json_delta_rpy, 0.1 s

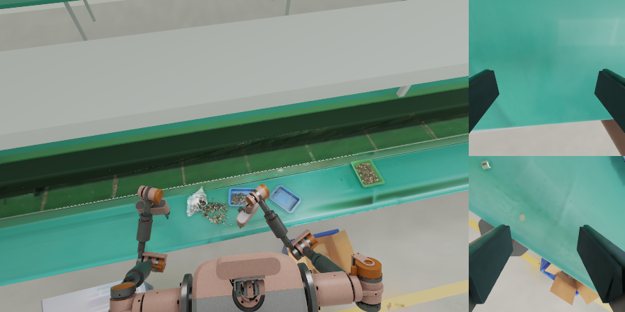R 394 -50 65, 6 3 -100, 69 -72 2, 51. L 446 409 87, -2 0 -100, -1 -100 0, 78. Camera -81 31 1386, 56 -3 -83, -9 -100 -2

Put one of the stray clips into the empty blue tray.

{"right": {"position": {"x": 0.8, "y": 9.6, "z": -2.9}, "rotation": {"roll": -0.6, "pitch": 0.7, "yaw": 0.7}, "grip": 0.64}}
